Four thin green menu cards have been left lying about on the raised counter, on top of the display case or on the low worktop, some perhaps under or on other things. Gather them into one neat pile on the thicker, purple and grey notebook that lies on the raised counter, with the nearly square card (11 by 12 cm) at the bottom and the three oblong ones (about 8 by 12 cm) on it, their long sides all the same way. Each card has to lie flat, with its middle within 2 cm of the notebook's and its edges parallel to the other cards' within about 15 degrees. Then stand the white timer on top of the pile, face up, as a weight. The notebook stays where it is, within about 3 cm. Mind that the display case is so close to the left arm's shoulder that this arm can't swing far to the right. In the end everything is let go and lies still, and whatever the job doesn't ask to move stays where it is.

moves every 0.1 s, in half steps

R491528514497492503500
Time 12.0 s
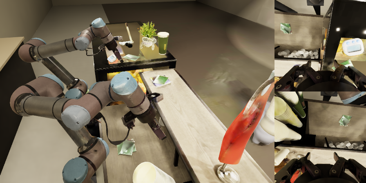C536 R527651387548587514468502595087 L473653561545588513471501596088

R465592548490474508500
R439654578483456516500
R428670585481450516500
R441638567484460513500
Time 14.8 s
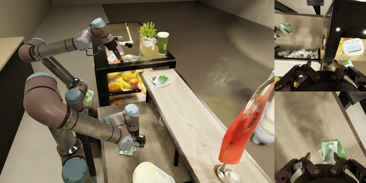C536 R494746443502600504403501525087 L473653561545588513471501596088

R412588529487470505500
R446552515493482503500
R473526507496492501500
R486512503
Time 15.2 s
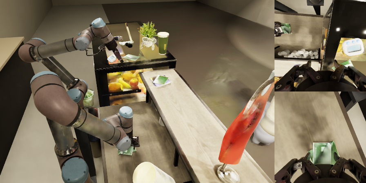C536 R486754445500600500401500515087 L473653561545588513471501596088

R494506500
hold
hold
hold
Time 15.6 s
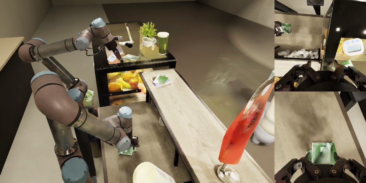C536 R485755445500600500401500515087 L473653561545588513471501596088

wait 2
R502500499
R503502501
R504504500
R504506500
R504506500
R503506501
R503506501
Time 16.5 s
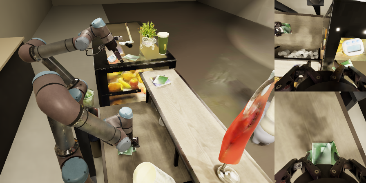C536 R486756445500600500401500515087 L473653561545588513471501596088

R503506501
R503508501
R503508501
R503508501
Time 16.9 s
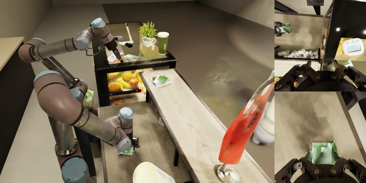C536 R486757445500600500401500515087 L473653561545588513471501596088

R502508499
R500506500
R500506500
R500506500
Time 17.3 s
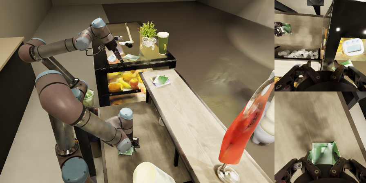C536 R486757445500600500401500515087 L473653561545588513471501596088

R500508500
R500508500
R500508500
R500508500
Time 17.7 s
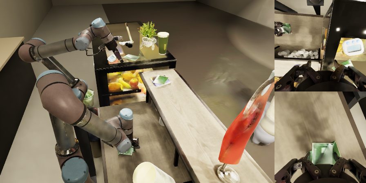C536 R486758445500600500401500515087 L473653561545588513471501596088

R500506500
R500506500
R500506500
R500506500
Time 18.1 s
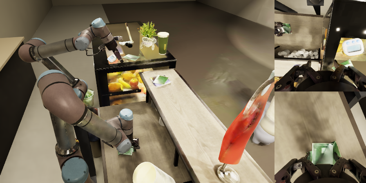C536 R486759445500600500401500515088 L473653561545588513471501596088

R500500500
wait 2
R499496498
R499494498
R497492499
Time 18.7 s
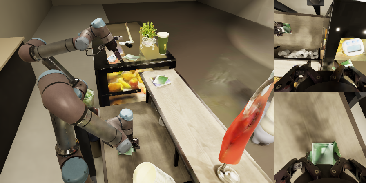C536 R486759445500600500401500515088 L473653561545588513471501596088

R500494500
R500494500
R501496502
hold
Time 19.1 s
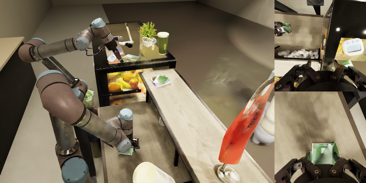C536 R486758445500600500401500515088 L473653561545588513471501596088

hold
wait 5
R500500500500500500491
R499500498500500500491
R500500500500500500491
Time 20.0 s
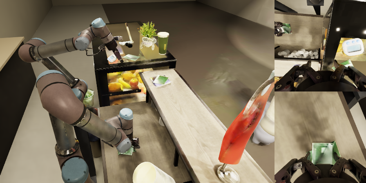C536 R486758445500600500401500515084 L473653561545588513471501596088

hold
hold
hold
hold
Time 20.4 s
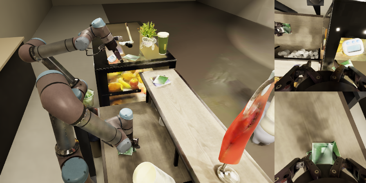C536 R486758445500600500401500515078 L473653561545588513471501596088

R499500498500500500460
R499500498500500500460
R499500498500500500460
hold
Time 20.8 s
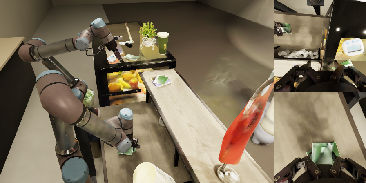C536 R486758445500600500401500515075 L473653561545588513471501596088

R497496499500500500460
R499498498500500500460
R499498498500500500460
hold
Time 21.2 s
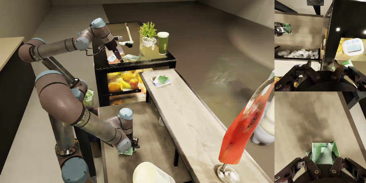C536 R486757445500600500401500515075 L473653561545588513471501596088

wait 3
R500486500
R500472500
R501428502500508500490
R503388503500516500490
R508354503500532500490
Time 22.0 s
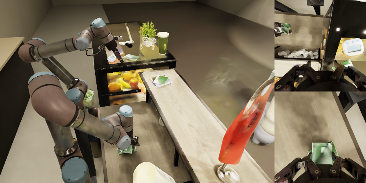C536 R486750445500600500402500517075 L473653561545588513471501596088

R509334505500544500490
R513322506500556500490
R517318506500562500490
R515360505500550500490
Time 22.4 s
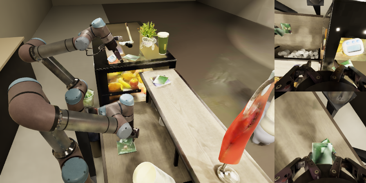C536 R487730446500600500407500537075 L473653561545588513471501596088

R520358507500550500490
R523356508502552499490
R533344513501558497490
R543334515501564497490
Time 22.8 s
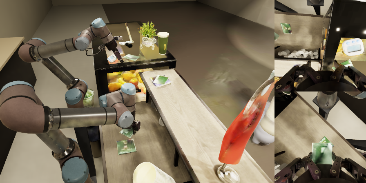C536 R490713447500600500418500557075 L473653561545588513471501596088

R555330519500566500490
R563330522500568500490
R552370518500552500490
R562376520500552500490
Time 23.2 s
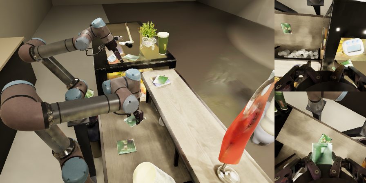C536 R497694449500600500435500576075 L473653561545588513471501596088

R572378525500554500490
R592376530500558500490
R607374537500564500490
R587404530500550500490
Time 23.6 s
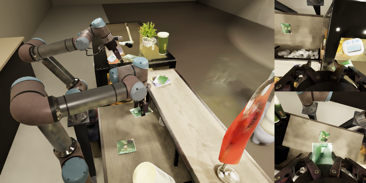C536 R507680452500600500454500589075 L473653561545588513471501596088

R563436522500534500490
R538464513500520500490
R520482507500510500490
R510492504
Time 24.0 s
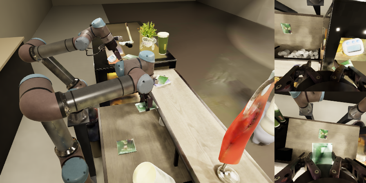C536 R512674454500600500465500594075 L473653561545588513471501596088

R506496504
R503498503
hold
hold
